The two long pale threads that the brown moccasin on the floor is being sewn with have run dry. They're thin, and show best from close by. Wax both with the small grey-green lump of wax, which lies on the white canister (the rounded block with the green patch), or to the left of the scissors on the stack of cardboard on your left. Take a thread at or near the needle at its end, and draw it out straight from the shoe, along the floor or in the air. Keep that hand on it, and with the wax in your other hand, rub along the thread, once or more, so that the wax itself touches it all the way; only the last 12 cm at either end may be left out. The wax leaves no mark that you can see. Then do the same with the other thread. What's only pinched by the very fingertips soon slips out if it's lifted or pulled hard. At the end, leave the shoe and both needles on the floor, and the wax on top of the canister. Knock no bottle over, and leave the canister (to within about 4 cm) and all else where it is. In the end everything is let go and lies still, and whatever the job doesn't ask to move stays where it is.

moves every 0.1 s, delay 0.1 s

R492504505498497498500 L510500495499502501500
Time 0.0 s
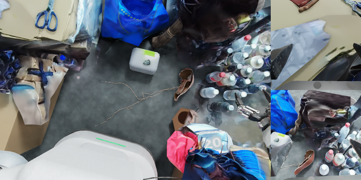C586 R602673263492560580599496513102e578635119 L351670332556557560571505429102e330652202

R484508510497494496500 L520501491499505502500
R469515519494489493495 L538501482498510503492
R460521524492486490495e526474530 L549503476497512504492e495484491
R450524530490482488492e532472543 L559502472497514505488e493480492
R448527531489481488495 L562504470496516506492
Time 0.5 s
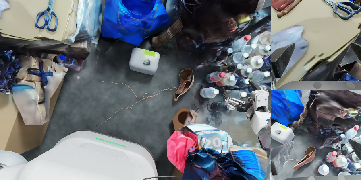C586 R590680272487568572595487529097e586629129 L367670325561561550561505421094e329650200

R447526532489480488493 L565504469496516505489
R448527531490481487495 L565503469496516505492
R448528531489481487493 L566505468496517506489e494477510
R449529530489481487495 L565505468497517506492e493472515
R452530530489480487493 L561516468496517506487
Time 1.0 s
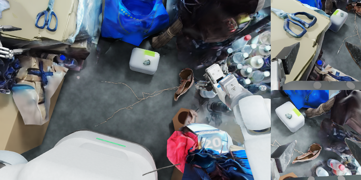C586 R563693288483583552575476562088e598620162 L398671311566570529537504407079e326641204

R457532528489480485495 L559523468495518506491
R459538527488480485492 L552538472496516509486
R459543524487479485494 L545549476497513512491
R463548522487479484491e454472599 L533560479497509514487
R465551520488478484494e440477595 L523565482498507514491
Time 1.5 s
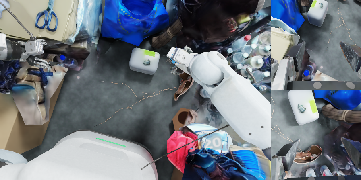C586 R540711302490595528540478589077e591605209 L424687300558581510512503401060e326628219

R471553518488478483492 L514570485498506513488
R474555517487479484494 L509571487498506513492
R474553514488480486492 L506571489498505513489
R476549515489481486495e426522554 L505572490498505512493
R483537512492486489495e441521536 L505572490498505512489
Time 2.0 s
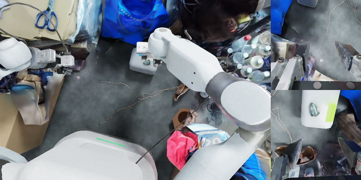C586 R523737310509599506498494600066e561604248 L431720296540592505502505400044e334617243

R489527511495490492500 L504572491498504513493
R499513506498496496500 L504572492498504513489
R499505502 L504572492498505513493e556516557
L504571493498505513489e562521553
Re506506498 L503571494499505513492
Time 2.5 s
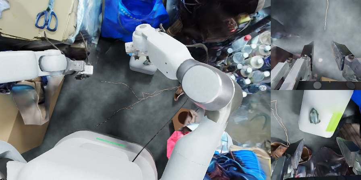C586 R519746313518598502486501599062e545610257 L435755293520598501493503400029e357620271

Re507507498 L501568495500504513490
L502564495499504512493e562534527
L503548498499503508493e554523520
L500534502501502506500
L496518502501500504500
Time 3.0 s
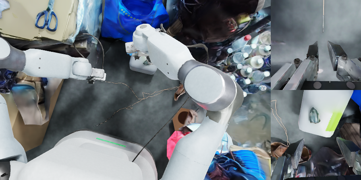C586 R519746313518598502486501599062e546612257 L438783290502600499486500401017e385633286

L498507499e510502503
Le505497502
L500500503
L500500502
hold
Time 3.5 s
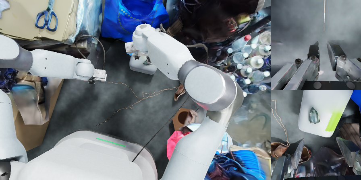C586 R519746313518598502486501599062e546612257 L438786290499600500486500401015e390636287

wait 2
R498510498500499500500 L507507498
R495521495500497500500 L513514495
R492533492500495500492 L519522490e531514504
R490539490500494500492 L521526489e538516504
R493534492499497500494e498529501 L513525493
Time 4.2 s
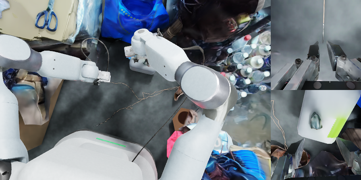C586 R517754311518598503482500598058e545617258 L444792288500600500486500401015e396640288

R496527495e499526500 L503523496
R498514500 L498514499e514506500
R499505501 L499505499e511499501
R498500502 L498500502
R497499502 L499500502
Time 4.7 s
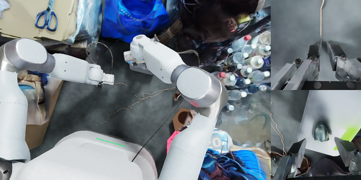C586 R516763309518598502481502598054e544626258 L446799287499600500486500401015e405644288

R497499502
R498499502
R499500501
hold
hold
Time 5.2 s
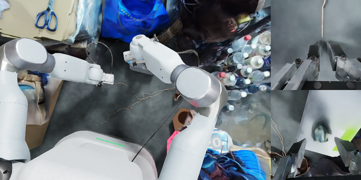C586 R516763310518598502480501598054e544626258 L446799287499600500486500401015e406644288

hold
R498501500 L499501499
R496502500 L499502499
R496502500 L499503500e515496502
R498501500 L499504499e519494502
L498503503
L497503504
Re505503498 L500503502
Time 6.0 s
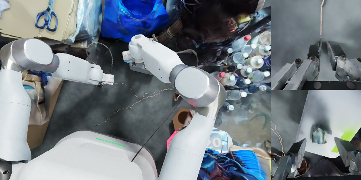C586 R515763310518598503480501598054e543626259 L446800287499600499486499401015e410643289

R500500500 L500500500
R500500500500500500500
L500499500
L500498500
hold
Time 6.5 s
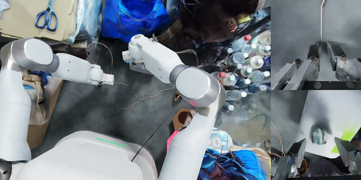C586 R514763310518598503480501598054e544627258 L446800287499600500486500401015e410643289

L499500500499500500495
L499502500499500500495
L499502502500500500493
L500502499e511498501
L500502498500500500492e513497501
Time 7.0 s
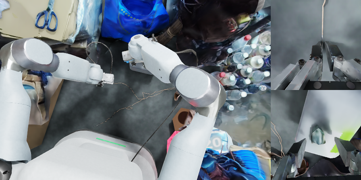C586 R514763311518598503479501598054e544627258 L446800287499600499487499401007e410643289

L499502500501501500495
L499501501
hold
hold
hold
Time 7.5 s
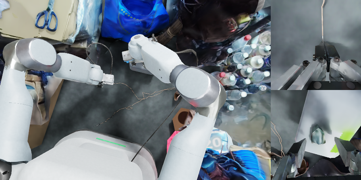C586 R514763310518598503479501598054e544627258 L446801286500600499486499401001e413642289

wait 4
R500502499
R501505497
R501506498
R501506500
R501505502
R500504502
R499503502
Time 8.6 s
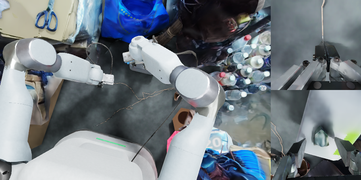C586 R515766309518598503480501598054e544629258 L446801286500600499486499401001e413642289

R499503501
R500500500
hold
hold
hold
R500499501500500500460
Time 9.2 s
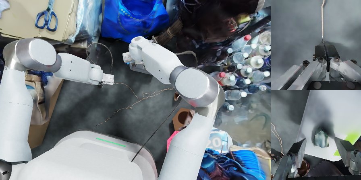C586 R515766309518598503480501598054e544629258 L446801286500600499486499401001e413642289

R500499500500500500460
R500499499499500500460
R500500499499500500473
R500500501500501500473
R499500501500500500473
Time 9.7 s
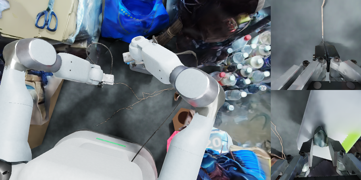C586 R515766309518598502480502598028e544629258 L446801286500600499486499401001e413642289

R499500501
hold
hold
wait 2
R500490500 L499490502
R500480500 L499480502
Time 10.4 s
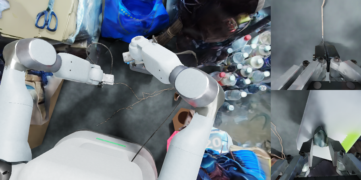C586 R515766309518598502479502598028e545628258 L446800286500600499486499401001e412640289

R507467493501501501490 L499461497498499499500
R513461485 L498448491496498498500
R525474468501502504490 L497438483493497494500
R532490455502503506490 L495435476490496490500
R539501443501504506490 L492435473488495489500
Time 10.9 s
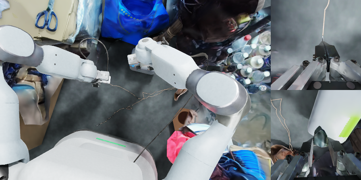C586 R522753301515599504482499598028e557617251 L445778283506600493490493401001e402622290

R537503443501502505490 L492435473488495489500
R536503444501502506490 L493436475489495489500
R536503445501503506490 L492437475489495490500
R537503445501503506490e536486454 L489447480491496492500
R535503445501503506490e532486452 L485457485494497493500e453478468
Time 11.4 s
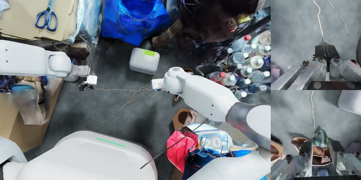C586 R542755275505600506487494599028e582613230 L440748271525593474496474403001e377600281

R526509447500503504490 L477470490497498496500e458485470
R514515448500502503490 L473479493
R500515461 L478487496
R495514470 L485492498
R495507487 L489494498
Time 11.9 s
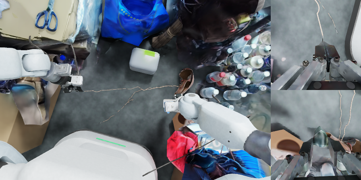C586 R550760253500600507490493599028e592612214 L429736267530591471497471404001e361592269

R499503493 L489494498
L494496498
Re498497504 L499498498
Re498497504 L501499498
hold
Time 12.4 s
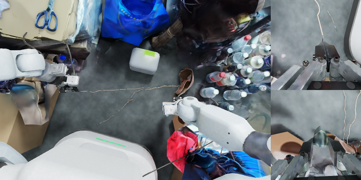C586 R550762250500600507490493599028e592613214 L426735267530591471497471404001e358591266

hold
hold
hold
hold
hold
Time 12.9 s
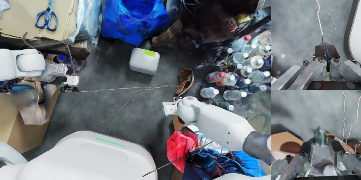C586 R550762250500600507490493599028e592612214 L426734267530591471497471404001e358591266

hold
hold
hold
hold
hold
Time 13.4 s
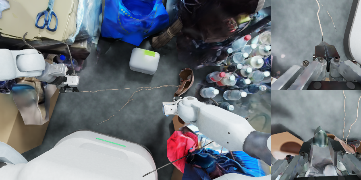C586 R550762250500600507490493599028e592612214 L426734267530591471497471404001e358591266

hold
hold
hold
hold
hold
hold
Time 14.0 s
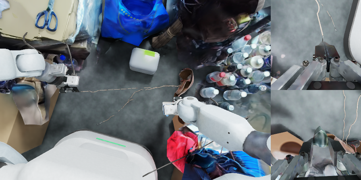C586 R550762250500600507490493599028e592613215 L426734267530591471497471404001e358591266

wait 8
R503505510501500502490
R506509519501500505490
R515518535502500508490
R520524546502500511490
R526527551502500512490
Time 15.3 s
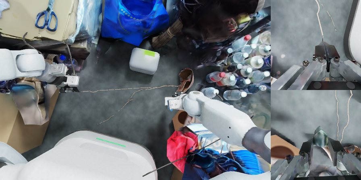C586 R551766259489599509490490599028e591616216 L426734267530591471497471404001e358591266

R526528550503500512490
R520528537502501507490
R513529524501501503490
R502529512
R498529507
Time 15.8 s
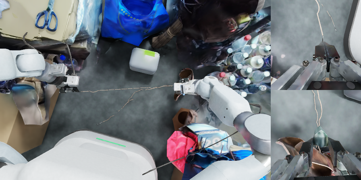C586 R557779277473596512491485598028e587629224 L426734267530591471497471404001e358591266

R497523503e485514518
R497517502e485509517
R499511499
R496507498
R487501498
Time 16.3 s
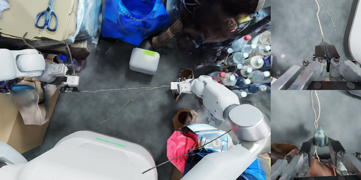C586 R555788279473596512491485598028e581635231 L426734267530591471497471404001e358591266

R480497497e493493510
R471493498500500502490e491490513
R469492496
R468492494499499501490
R465491495
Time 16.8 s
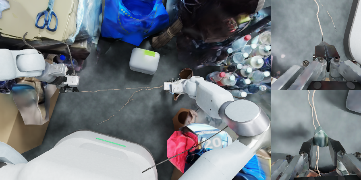C586 R543785278472595512492485599028e578632234 L426734267530591471497471404001e358591266

R465490498500500502490
R464490498
R465490497500500502490e490492511
R464489497e489491512
R468489496499499502490
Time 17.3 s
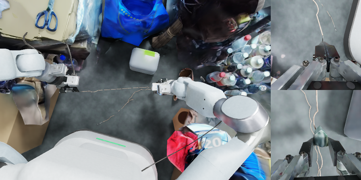C586 R526781277470595512492485599028e575629238 L426734267530591471497471404001e358591266

R468489495
R467489497
R465488497500500502490
R465488496
R467488496500500502490e489494510
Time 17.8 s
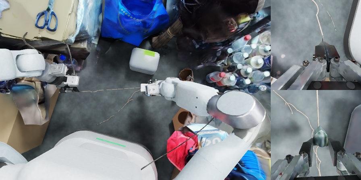C586 R510776275467594511493486599028e571627242 L426734267530591471497471404001e358591266

R465488497500499503490e488494511
R468488497
R468488496500500502490
R465486497
R467487496500500503490
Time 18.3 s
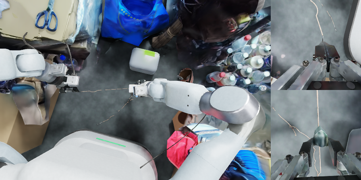C586 R494770274464593511493486599028e567625246 L426734267530591471497471404001e358591266

R466486497500499503490
R468487497499499503490
R466486497500499503490
R468486497500500503490
R467485496500500503490
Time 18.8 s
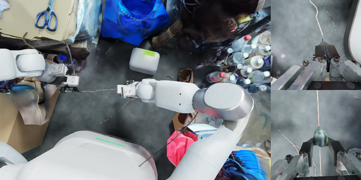C586 R478763272459591510493486599028e563625249 L426734267530591471497471404001e358591266

R467485497500500503490
R467485496499500504490
R468485496499500504490
R468485496500500504490
R468484495500499505490
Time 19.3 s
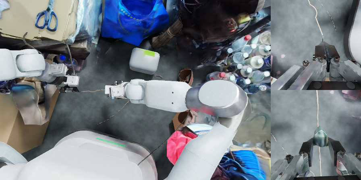C586 R463756271454588510495486599028e559625251 L426734267530591471497471404001e358591266

R468484495499499506490
R471486496499500506490
R474487496499500506490
R485492497499500503490
R495497499
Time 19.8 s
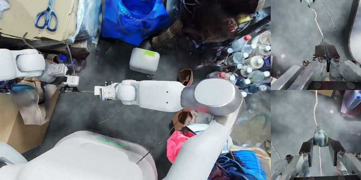C586 R449749269446584509495486599028e557626252 L426734267530591471497471404001e358591266

hold
hold
hold
hold
R510495499
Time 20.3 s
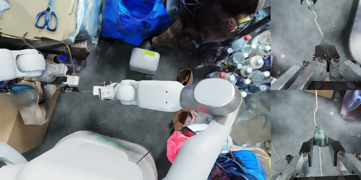C586 R449749269446584509495487599028e557626252 L426734267530591471497471404001e359591266

R519489499
R538486499501500499490 L503508506502502502500
R551485496501500497490 L506515512504503504500
R564497492500500492490 L512528522508504507500
R566507490499500489490 L517538529510505509500
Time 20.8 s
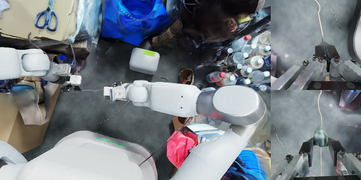C586 R465744268449586509495486599028e567618246 L427739270525593475495475403001e364593271

R569514489499500488490e523486479 L521545532511507510500
R569515490500500488490e522489478 L522549536513508511500
R569515489500501488490 L521553535514508512500
R569515488499500487490 L521554532514508513500
R570515488499500487490 L519558527508505508500
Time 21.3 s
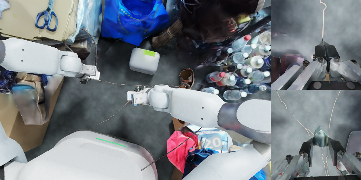C586 R498750262468594508491488599028e576610236 L437761287503600496486496401001e390607287

R569515489500500487490 L518560524502502502500
R570515489500501487490e514495482 L509560522
R570515489499501488490e514498483 L508558519
R567515491499501489490 L505547512
R564514492500500488490 L504537510
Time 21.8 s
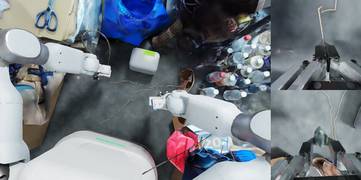C586 R532758257489599507489491599028e582606229 L444788297499600499483499402001e407631291

R549510493500500491490 L503527507e515523496
R535507495500501494490 L502523504e513519496
R518503499500501497490 L499513502500500500515
R507501501 L498506501500499500515
R502500502 L501501501500499500512
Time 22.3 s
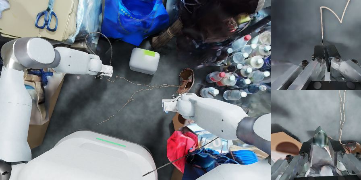C586 R549762254500600507488493599028e583605227 L444799299499600500483499401008e413641289

R502500501
hold
hold
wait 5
L500490500
L500480500
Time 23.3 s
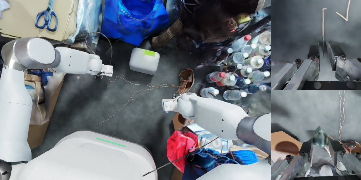C586 R550762254500600507488493599028e583605227 L445799298499600499484499401015e411639289

L499465492500498500500
L499457482500496500500
L499469456497489501500
L499485438495483502500
L497496425493481502500e493505499
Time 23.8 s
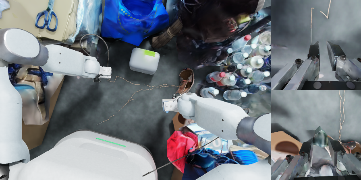C586 R550762254500600507488493599028e583605227 L443785289497600498497498400015e406630291

L497499426493482502500e499508499
L494500428494483503500
L495500428494482503500
L496500426494481502500e501518497
L497499427494482502500e507518497
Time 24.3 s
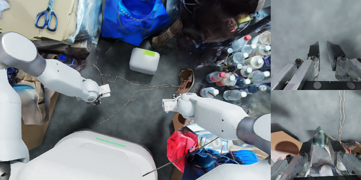C586 R550762254500600507488493599028e583605227 L441785255495599487532490406015e402637289

L493500431494483503500
L494502433494482503500
L496510447496488502500e513524495
L496518459497494501500e532519497
L494523479
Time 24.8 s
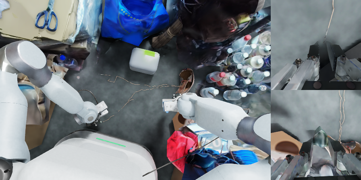C586 R550762254500600507488493599028e583605227 L439788224497598478557484420015e405647287

L492525490
L495516499
L496506502
L497501502
hold
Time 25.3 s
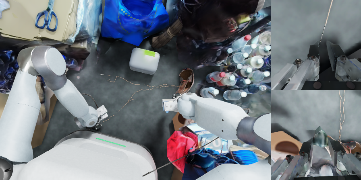C586 R550762254500600507488493599028e583605227 L438795220496597478558484420015e419651286

hold
L501502501499497500500
L503504500498494501500
L503504502499496500500
L504504502
L503505501
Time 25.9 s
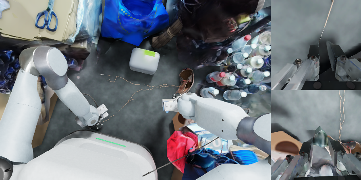C586 R550762254500600507488493599028e583605227 L439796220497597476562482424015e421651286

L503504501
L503504502
L504504501
L504503501
L500503502
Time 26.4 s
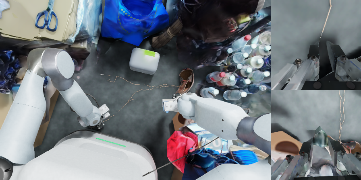C586 R550762254500600507488493599028e583605227 L441798219498597476562482424015e426651285

L499503501
L500503501
L500503501
L499503502
L499503502
